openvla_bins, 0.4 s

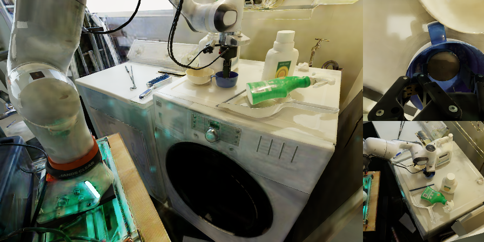R 214 -192 845, 6 82 56, 27 -56 79, 55. Camera 441, -7 -82 -57

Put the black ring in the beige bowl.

128 128 128 128 128 128 163
